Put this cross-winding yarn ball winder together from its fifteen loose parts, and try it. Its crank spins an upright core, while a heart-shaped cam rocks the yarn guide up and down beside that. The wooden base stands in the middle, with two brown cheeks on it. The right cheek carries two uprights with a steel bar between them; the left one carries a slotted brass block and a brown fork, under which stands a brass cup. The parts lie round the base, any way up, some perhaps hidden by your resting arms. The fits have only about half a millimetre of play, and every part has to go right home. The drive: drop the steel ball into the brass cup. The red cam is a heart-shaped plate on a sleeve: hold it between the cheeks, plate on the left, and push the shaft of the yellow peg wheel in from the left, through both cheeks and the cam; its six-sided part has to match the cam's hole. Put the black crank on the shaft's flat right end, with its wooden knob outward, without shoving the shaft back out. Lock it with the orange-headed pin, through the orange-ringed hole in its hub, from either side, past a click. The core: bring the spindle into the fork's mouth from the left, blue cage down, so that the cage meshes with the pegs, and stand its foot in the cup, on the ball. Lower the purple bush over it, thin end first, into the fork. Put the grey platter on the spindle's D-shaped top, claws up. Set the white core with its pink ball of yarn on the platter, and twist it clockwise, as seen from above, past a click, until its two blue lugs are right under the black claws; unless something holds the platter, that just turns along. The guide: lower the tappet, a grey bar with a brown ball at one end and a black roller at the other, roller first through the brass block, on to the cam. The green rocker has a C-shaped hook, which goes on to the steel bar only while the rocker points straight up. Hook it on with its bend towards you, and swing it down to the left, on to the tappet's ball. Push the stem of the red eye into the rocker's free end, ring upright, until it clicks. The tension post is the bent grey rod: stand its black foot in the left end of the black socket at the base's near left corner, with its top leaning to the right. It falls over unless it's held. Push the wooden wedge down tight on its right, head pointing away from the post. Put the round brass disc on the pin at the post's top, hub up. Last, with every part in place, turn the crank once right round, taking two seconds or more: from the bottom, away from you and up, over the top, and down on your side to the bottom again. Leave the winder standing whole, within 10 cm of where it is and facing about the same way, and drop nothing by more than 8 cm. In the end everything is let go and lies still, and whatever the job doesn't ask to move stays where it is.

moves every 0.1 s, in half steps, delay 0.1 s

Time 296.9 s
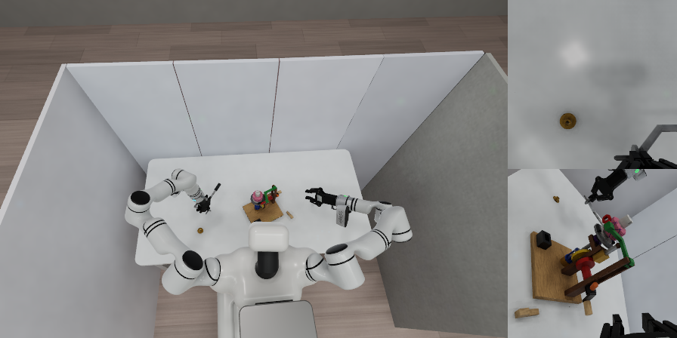C561 R568791376419543541490422562028e624714313 L452808364516599497548495588004e414700326

L539466511499494496497
L539466513499494496497
Re506508483 L549458513497488494497e511494510
Re507508481 L560450516499488492497e515492510
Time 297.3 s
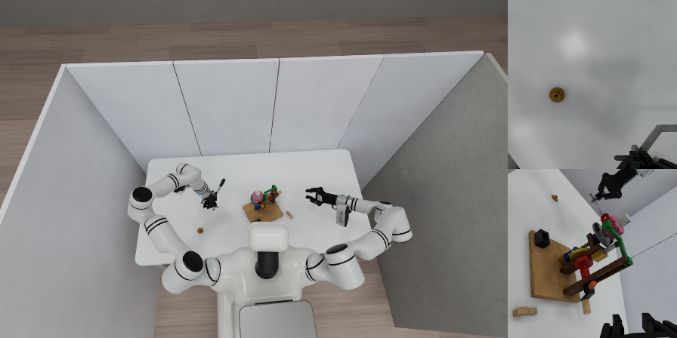C561 R568792375419543540490423563028e625715312 L462799366521598497539495592004e416696328

R503494508 L541468510499492494497
L543466510499494494497
L551458511497488494497
L562450516499488492497
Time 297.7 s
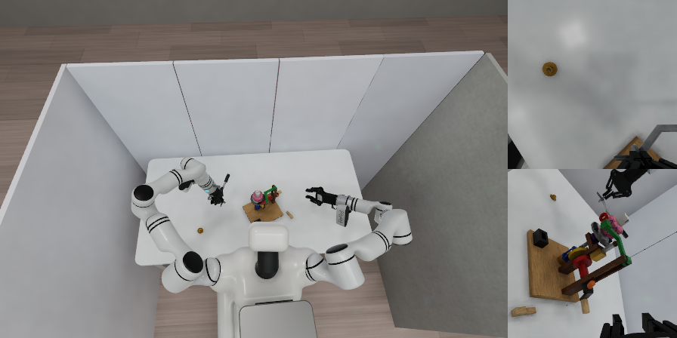C561 R569791376419542541491422562028e625716311 L470793368525597497532495594004e419695329

L541466512499494494497
L541466510499492494497
L549460511497488494497
L563450514499490492497
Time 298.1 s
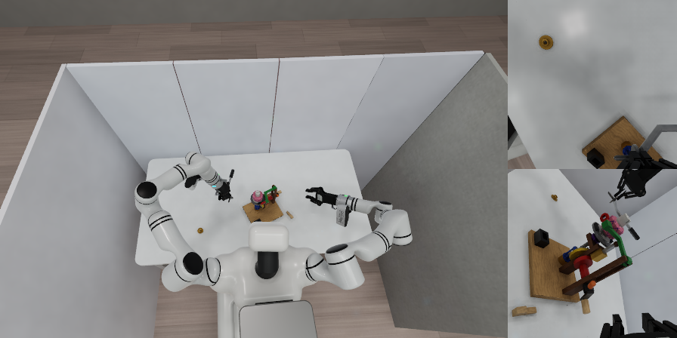C561 R569791376419542541491422562028e625716310 L480784370530595498523495597004e423691332

L543466512499492496497
L543466510499492496497
L551460511499488494497
L561450512499490492497
